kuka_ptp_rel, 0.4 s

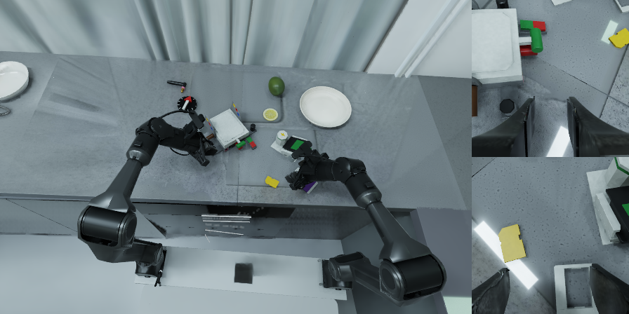R joints 17 73 -51 25 48 -45, 266 -145 77, 33 42 -85, 75 -66 -3, 62. L joints -7 83 -66 -43 61 65, 309 125 118, 24 -61 -75, -86 -50 13, 22. Camera -115 28 873, 47 2 -88, 6 -100 1

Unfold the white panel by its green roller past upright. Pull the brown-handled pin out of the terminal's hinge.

R: PTP_REL {A1 10.97, A2 7.02, A3 -9.21, A4 -10.48, A5 -2.73, A6 19.09}
R: GRIP(57.1)
L: PTP_REL {A1 3.69, A2 3.96, A3 -1.25, A4 0.67, A5 -4.02, A6 3.26}
L: GRIP(23.0)
